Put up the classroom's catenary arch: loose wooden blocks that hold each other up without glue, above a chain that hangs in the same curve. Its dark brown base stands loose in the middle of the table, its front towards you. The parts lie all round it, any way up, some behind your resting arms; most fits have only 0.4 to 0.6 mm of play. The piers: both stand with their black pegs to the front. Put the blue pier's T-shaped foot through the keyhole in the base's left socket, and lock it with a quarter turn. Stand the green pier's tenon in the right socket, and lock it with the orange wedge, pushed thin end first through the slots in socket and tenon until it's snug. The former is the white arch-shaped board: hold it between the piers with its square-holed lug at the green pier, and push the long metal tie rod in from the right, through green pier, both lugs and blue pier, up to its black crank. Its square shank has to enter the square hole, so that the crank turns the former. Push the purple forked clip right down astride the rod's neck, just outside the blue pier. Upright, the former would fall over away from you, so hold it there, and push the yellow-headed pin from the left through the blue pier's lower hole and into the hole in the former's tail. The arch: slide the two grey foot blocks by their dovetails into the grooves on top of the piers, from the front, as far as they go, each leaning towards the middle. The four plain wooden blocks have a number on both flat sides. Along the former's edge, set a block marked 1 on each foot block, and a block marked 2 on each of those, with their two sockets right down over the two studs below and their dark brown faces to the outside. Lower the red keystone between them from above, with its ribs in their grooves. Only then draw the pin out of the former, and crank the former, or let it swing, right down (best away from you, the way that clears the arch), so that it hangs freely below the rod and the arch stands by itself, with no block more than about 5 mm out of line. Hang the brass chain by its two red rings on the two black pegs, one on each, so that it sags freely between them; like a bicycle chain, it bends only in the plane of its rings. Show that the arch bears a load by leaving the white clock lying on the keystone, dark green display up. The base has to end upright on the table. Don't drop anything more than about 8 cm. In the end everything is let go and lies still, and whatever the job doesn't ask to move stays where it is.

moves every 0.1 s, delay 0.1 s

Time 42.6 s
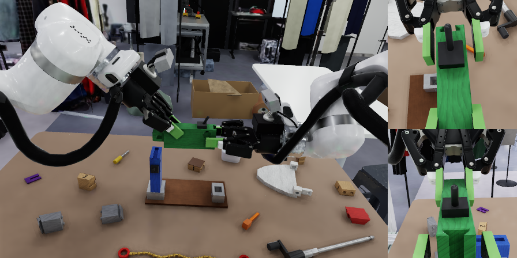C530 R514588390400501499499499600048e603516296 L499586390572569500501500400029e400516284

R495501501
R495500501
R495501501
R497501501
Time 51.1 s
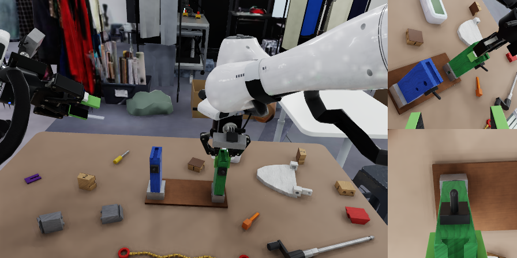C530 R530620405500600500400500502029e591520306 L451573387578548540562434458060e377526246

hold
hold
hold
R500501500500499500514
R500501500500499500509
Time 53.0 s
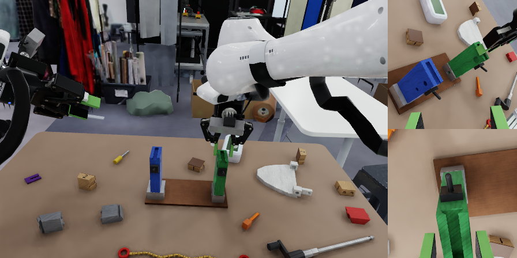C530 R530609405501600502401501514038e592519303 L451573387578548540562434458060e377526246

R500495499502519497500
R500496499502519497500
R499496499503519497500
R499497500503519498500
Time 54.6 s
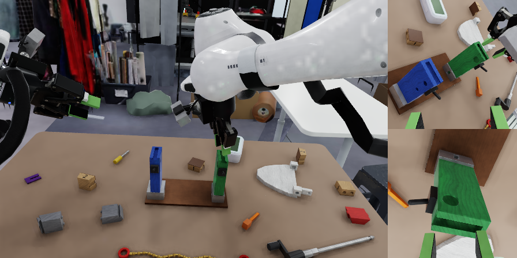C530 R529605403517598511471495596038e590519301 L451573387578548540562434458060e377526246

R500501498506518499500
R500501498506518499500
R500501497507518500500
R500501497507518500500
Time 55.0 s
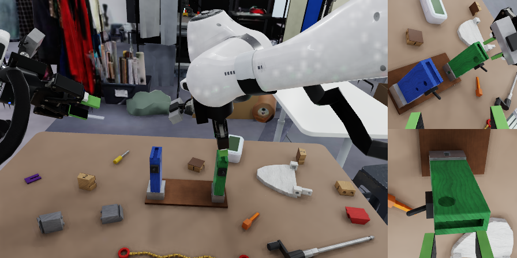C530 R529605402522597514498486599038e589519301 L451573387578548540562434458060e377526246

R500502497507518500500
R500502497507518500500
R500503496507518501500
R500502496507518501500
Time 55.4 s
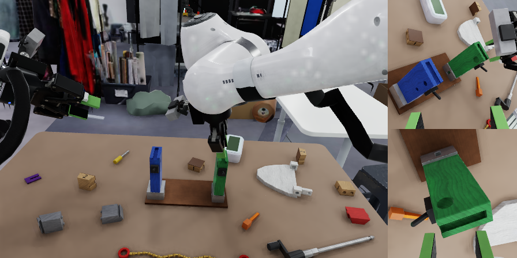C530 R529605400525595517525477594038e589519300 L451573387578548540562434458060e377526246

R501502496508517501500
R501503495508517501500
R501504494509518501500
R500503494509518501500
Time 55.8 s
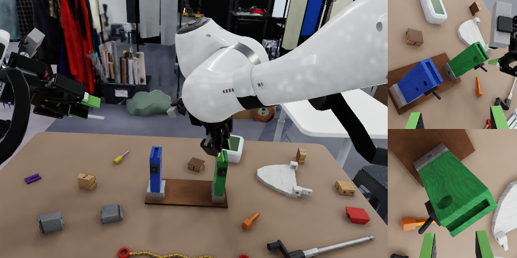C530 R529606398528594520549468581038e589518298 L451573387578548540562434458060e377526246

R500504493509517502500
R501504492508516502500
R502505493509516502500
R501505492509517502500
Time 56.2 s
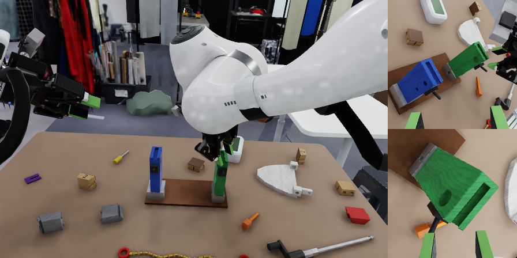C530 R530607395532592523569461561038e590518296 L451573387578548540562434458060e377526246

R500506491510517503500
R501505491510516503500
R502506490510516503500
R502508489510516504500
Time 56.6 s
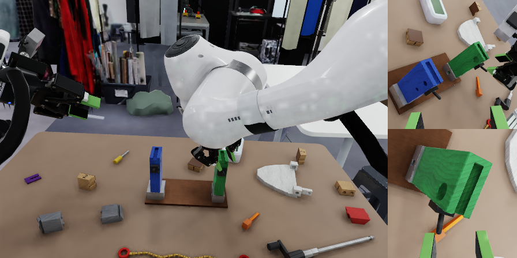C530 R530609392535590527583457536038e591517294 L451573387578548540562434458060e377526246

R502508488510516504500
R503508487510516504500
R502509486510516504500
R502510486510515505500
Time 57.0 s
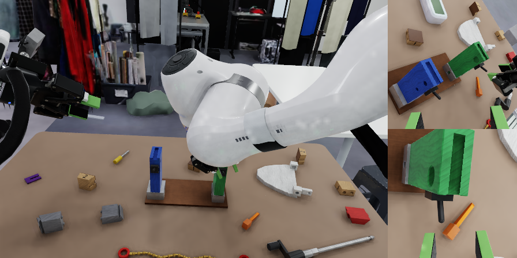C530 R531612387537588530591459508038e592516291 L451573387578548540562434458060e377526246

R503510485511515505500
R504510484511515505500
R503511483511515505500
R503511484510515506500
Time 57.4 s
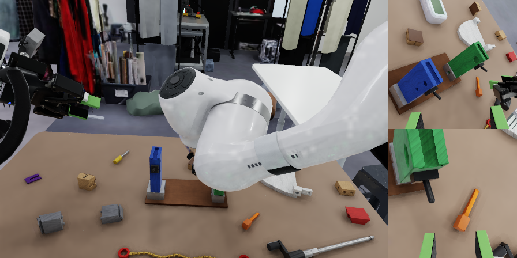C530 R533616380539585535592466481038e594515288 L451573387578548540562434458060e377526246

R504511485511515506500
R504511484511514506500
R503512484511514506500
R503512484511514507500
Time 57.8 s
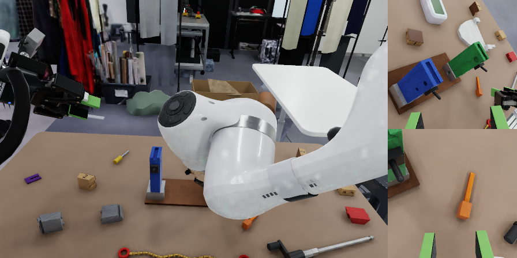C530 R534621373540583539587479456038e596514285 L451573387578548540562434458060e377526246

R504513486511514508500
R505513487510512507500
R504509492506508504500
R502508498503504503500
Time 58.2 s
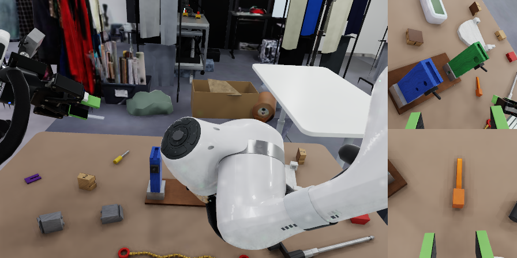C530 R536626368540581543578494438038e597514282 L451573387578548540562434458060e377526246

R502509502502502502500
R503511502502502502500
R503509502502502501500
R502507501502501501500
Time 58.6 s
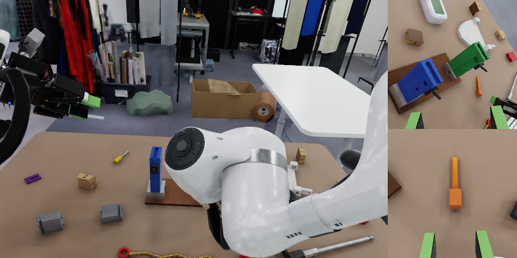C530 R538629368540581543576498435038e597514283 L451573387578548540562434458060e377526246

R502507501502501501500
R502508501501502502500
R501506502
R500503501
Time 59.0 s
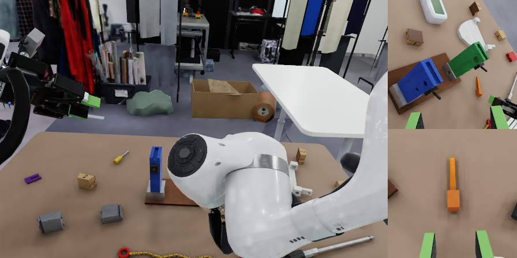C530 R539631368540580544574500433038e597514283 L451573387578548540562434458060e377526246

R498502500
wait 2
R504512506
R510523513
R514529516
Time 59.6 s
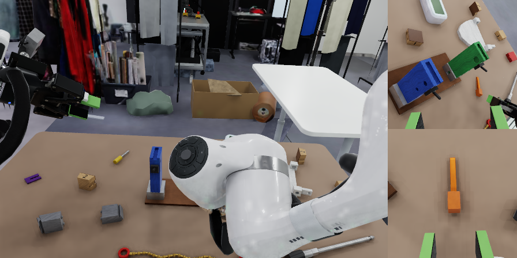C530 R540634370540581544574500433038e596514285 L451573387578548540562434458060e377526246

R510523514
R506515509
R505512507
R505512507
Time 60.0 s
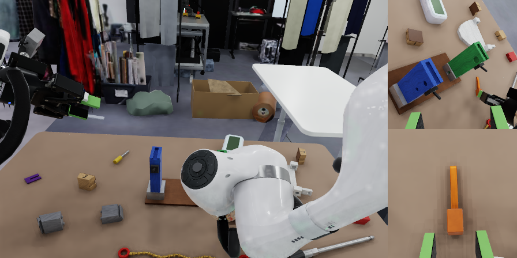C530 R544643374540581544574500433038e593516290 L451573387578548540562434458060e377526246

R505510506
R503507504
R502505503
R502505503
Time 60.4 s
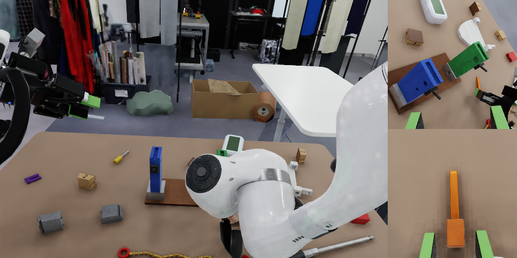C530 R546646376540581544574500433038e591516293 L451573387578548540562434458060e377526246

R502506503
R502505503
R502504502
R501503502
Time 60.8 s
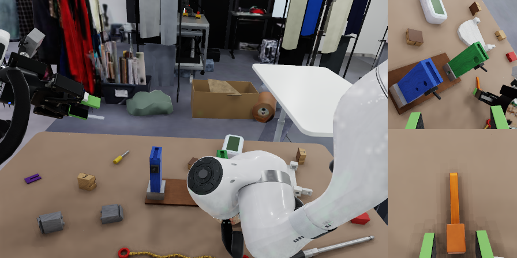C530 R547648377540581544574500433038e591517294 L451573387578548540562434458060e377526246

R501503501
hold
hold
hold
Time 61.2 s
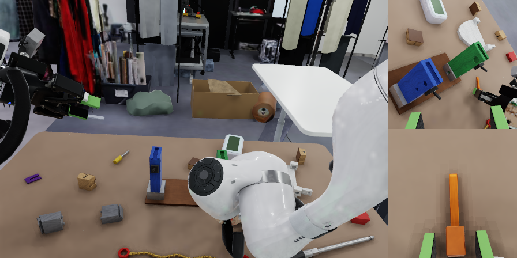C530 R547649378540581544574500433038e591517294 L451573387578548540562434458060e377526246

hold
R500500501501500500462
R500500500501500500462
R500501500500500500465
R499500499500500500474
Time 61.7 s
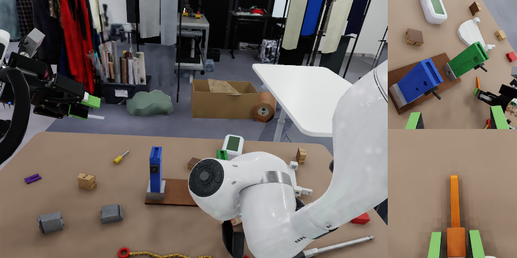C530 R548649378540580544574500433021e591517294 L451573387578548540562434458060e377526246

R499500500500500500483
R500500500500500500484
R500500500500500500484
hold
R500488500 L511505503500501502460
R500476500 L522509505501503505460
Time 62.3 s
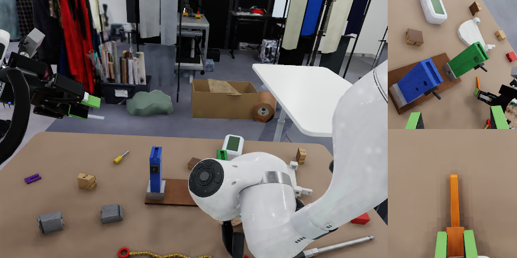C530 R547649378540580544574501433016e591517293 L451573387578548539562434457059e378526247

R501463500498498499490 L528517510501505508462
R502462498496496498490 L526520513502506509472
R503471498496496498490 L519519511502505508482
R503482499494494498490 L514522511502507509492
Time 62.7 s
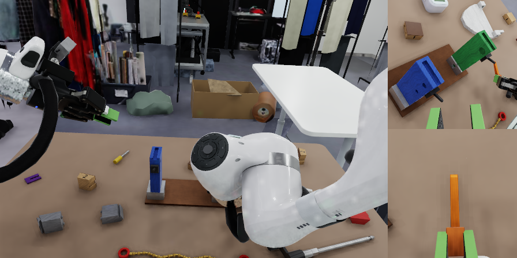C530 R547635378539581543576498436016e596514287 L462580390576556534565442451024e382521256

R503491499491491497490 L509528511502509510500
R503492501492491497490 L506528512501508509500
R503493501492491498490 L505527513502509508500
R504497498491489498490 L504529511503511508500
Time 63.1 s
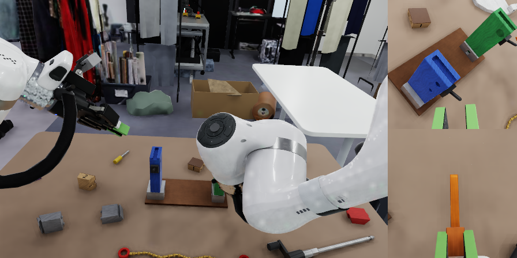C530 R548631378537584539584488446016e599514284 L465591394571565527566452442020e388518267

R504498499492490499490 L502529511501510507500
R504499498493490499490 L503529512502511507500
R505501496491488499490 L503529511504513507500
R504501497493490500490 L501526510503510505500
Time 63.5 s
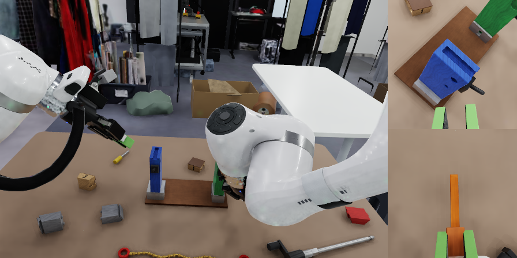C530 R550630378534588534590480462016e601514283 L466603398568571518560461430020e394516277

R505503495493489501490 L502526510504512504500
R506506491491485501490 L503527509506516504500
R505505494493491502490 L501522508503510502500
R504502502494491502490 L503516507503507501500
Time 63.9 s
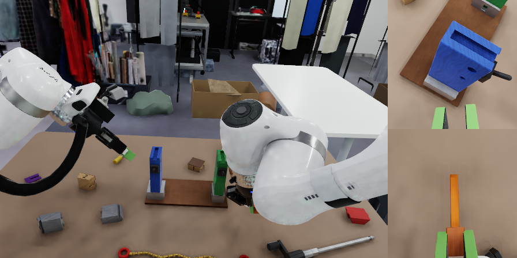C530 R552632376527592529596478481016e604513281 L467615401565575510548470418020e401516288

R502504505492485501490 L503512504505510500500
R503504513490483503490 L500519504505512501500
R502502519491483504490 L502520507506511501500
R498499524492483505490 L503515505506510500500
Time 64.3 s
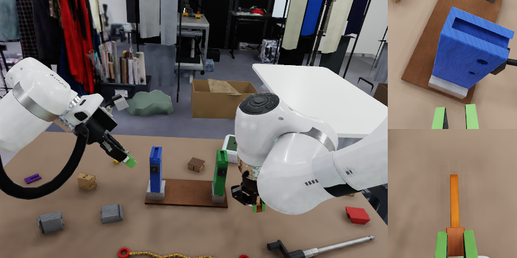C530 R553633379519595523598479504016e605513283 L467622403565576506536476410020e406517294

R498499526492483505490 L502514503506510499500
R499500525492483505490 L501514503506510499500
R499501523492483505490 L501513504506509498500
R498501518493483507490 L501511503506508498500
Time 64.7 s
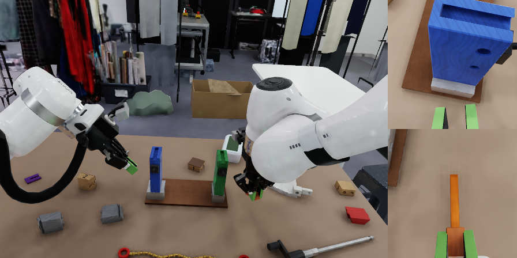C530 R553633390508599515595488530016e602514289 L468628404566575503522484404020e409519299

R499501516494483508490 L501511502506508498500
R501502513495483508490 L502512502505507498500
R501503512496483508490 L503514503505507498500
R501504510496483509490 L503515503505507498500
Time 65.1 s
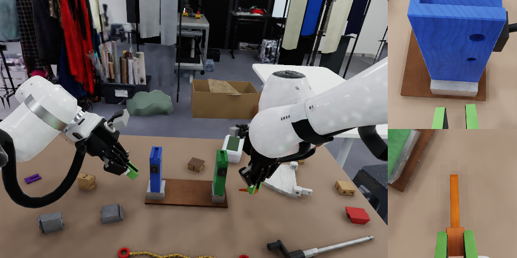C530 R553634396494600508584501554016e600515294 L468632405568573501510492401020e412520303

R502503508496483510490 L504513502505506498500
R503503506497483510490 L504513502504504498500
R502503506498483511490 L504513502503503499500
R502504505499484511490 L505514502
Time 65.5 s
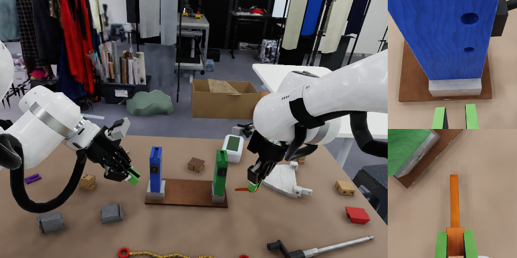C530 R554635399480598500567514573016e599516298 L469638405570571500502498400020e415522307

R502505505499484511490 L505513502501501499500
R502504504500484512490 L504511502
R502504504501485513490 L504511501501501500500
R504504504503486514490 L504508501
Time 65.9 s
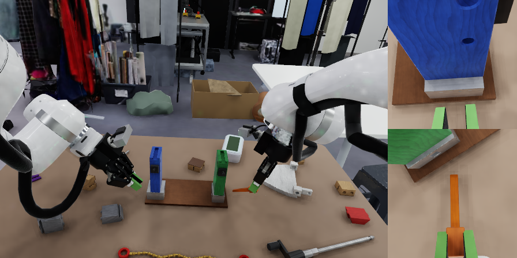C530 R555638401465593493545523586016e598518303 L471643405571571499500499400020e417524310

R503505503504487514490 L503508501
R502505503506487514490 L502506502501500499500
R502504504507488514490 L502505501
R501504503508489514490 L501503501
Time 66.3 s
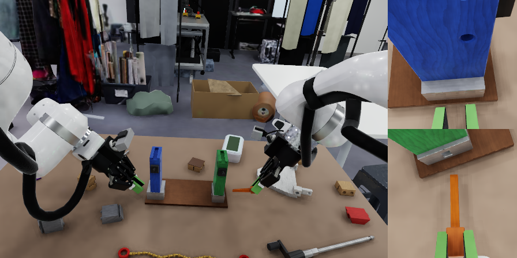C530 R556640402449585491523523595016e598520307 L472645405571571499500499400020e419525312

R501505504510490514490
R500506504513492512490
R499507503514493511490
R495507501510495507490
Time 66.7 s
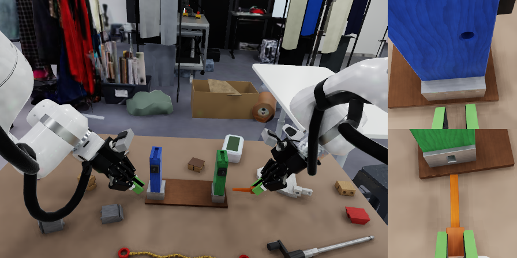C530 R557642404435575496506510599016e599521310 L472646405571570499499499400020e419525312

R493507501505498504490
R491505501502499502490
R493504501502500502490
R495504501503499501490
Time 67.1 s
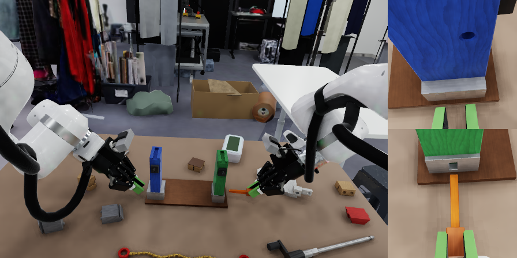C530 R554644405430572499502503600016e598522312 L472646405571570499499500400020e419525312

R495505500503499501490
R494504500
R497502500
hold
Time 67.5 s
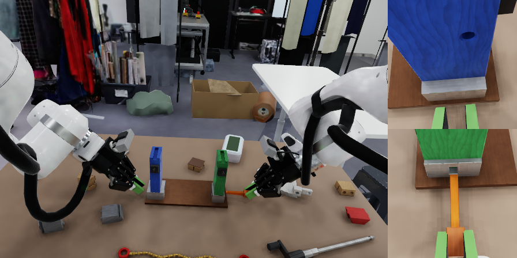C530 R552646405429571501501500600016e597522313 L472646405571570499500500400020e419525312

hold
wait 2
R499500499501499501490
R497500499
R497500499
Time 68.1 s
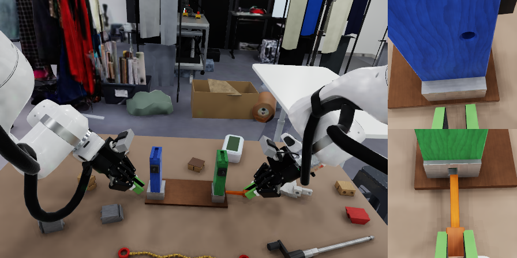C530 R552646405429570501501499600016e597522313 L472646405571570499500500400020e419525312

R497500500
R497500500
R497500500
R497500500
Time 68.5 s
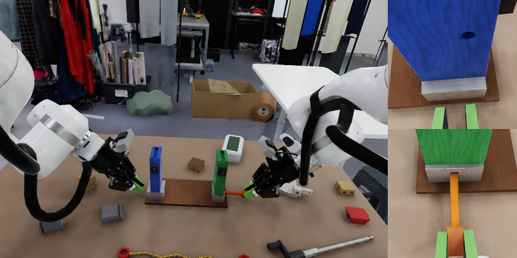C530 R551646404429570501500499600016e597522313 L472646405571570499500500400020e419525312

R497500501
R496500501
R495500500
R497501500
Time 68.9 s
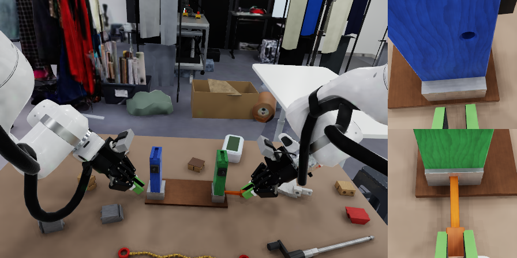C530 R550646405429570501500499600016e597522313 L472646405571570499500500400020e419525312

hold
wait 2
R497500500 L505500500
R494500500 L511500500
R491500500 L509500500
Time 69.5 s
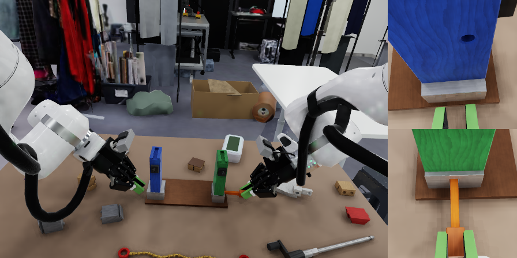C530 R549646405429570501500499600016e596522313 L473646405571570499499500400020e419525312

R490500500 L503500501
R489500500 L498499500
R489500500
R488499501
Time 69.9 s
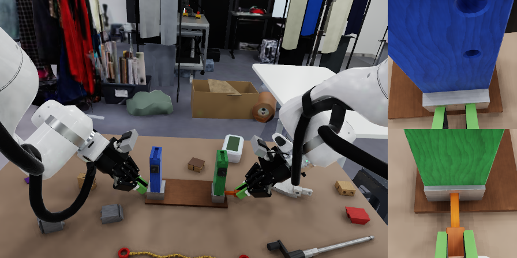C530 R545646404429570501500499600016e595523313 L475646406571571500500500400020e420525312

R489499501
R493499501
R495499501
R494499501
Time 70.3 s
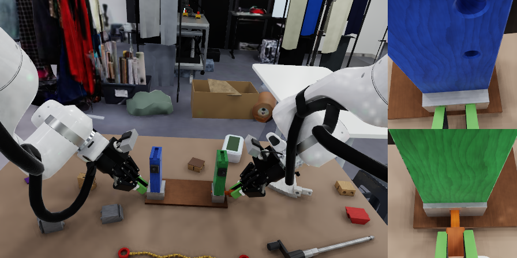C530 R541646405429570501500499600016e594523313 L475646406571570500500500400020e420525312

R493499501
R493499501
R493500500500500502490
R494500500
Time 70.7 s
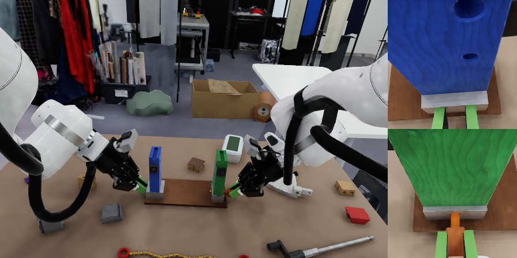C530 R540646405429570501501499600016e594523313 L474646405571570499500500400020e420525312

R495500500501500503490
R495500500
R495500500500499503490
R495500500500499500490
